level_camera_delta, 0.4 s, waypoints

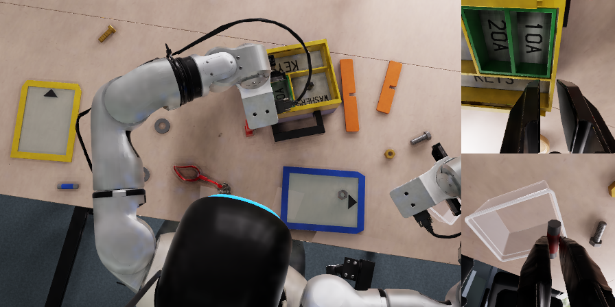R 356 839 106, 14 99 7, -47 0 88, 9. L 38 825 280, 7 99 15, -97 10 -21, 14. Camera 920, 0 98 18, 100 0 0

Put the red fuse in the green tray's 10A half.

R388474562508462513491 L385505492517534457501
